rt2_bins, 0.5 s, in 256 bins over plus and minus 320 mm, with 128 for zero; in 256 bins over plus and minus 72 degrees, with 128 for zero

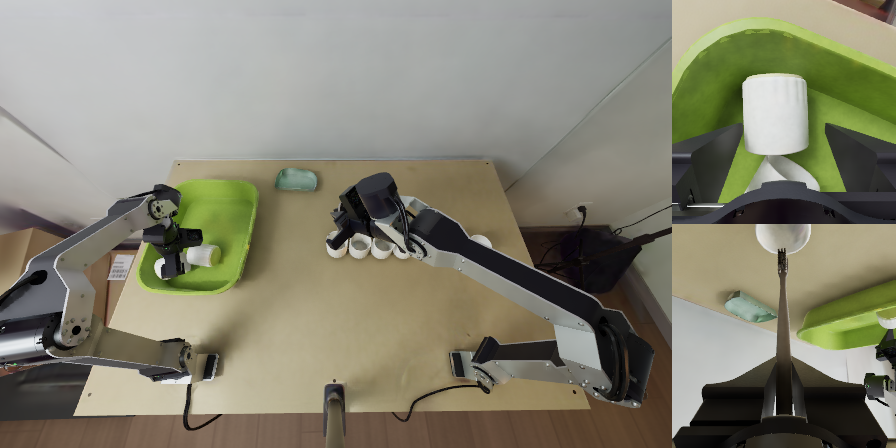R 318 -2 216, 52 57 -64, -74 68 0, 9. L 264 447 53, -10 32 -94, 93 36 2, 79. Camera 40 3 702, 46 -1 -89, -1 -100 1

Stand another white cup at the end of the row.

0 128 128 128 128 128 128 255 127 129 123 129 129 129 182
